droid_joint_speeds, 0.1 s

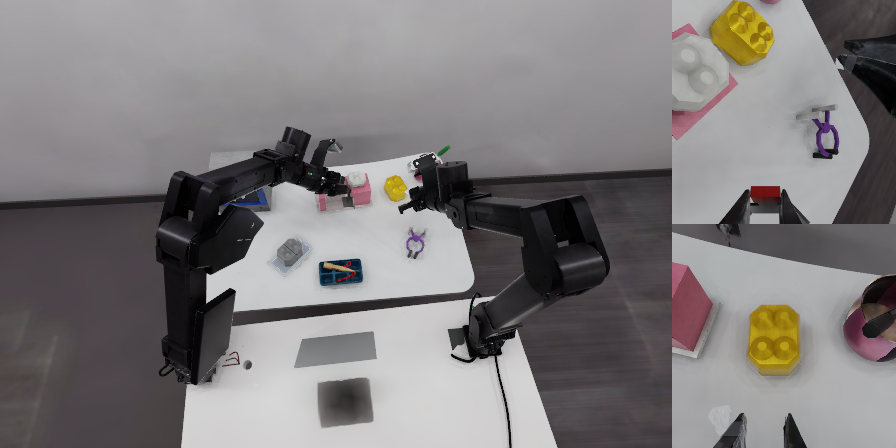R joints 9 89 36 10 -7 -9, 376 -231 122, 67 22 -71, 32 -95 1, 19. L joints -30 121 86 -22 39 -10, 377 -45 158, 2 -76 -64, -53 -56 64, 13. Camera -115 12 931, 46 -3 -89, -10 -100 -2

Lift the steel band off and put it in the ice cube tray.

[0.00, 0.00, 0.00, 0.00, 0.00, 0.00, 0.79, -0.16, -0.26, -0.55, 0.13, -0.24, -1.42, 1.00]
